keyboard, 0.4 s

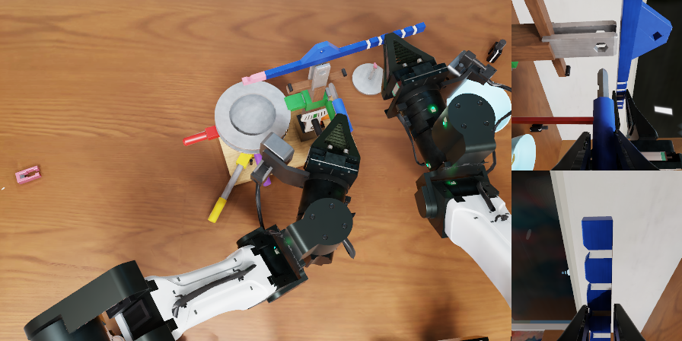R 192 624 411, -32 1 95, 2 100 -1, 13. L 117 649 297, 26 2 97, 4 -100 1, 14. Camera 898, 0 94 33, 100 0 0

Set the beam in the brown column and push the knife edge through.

R> a1 x13 L> a1 w10 i1 q1 l1 x14
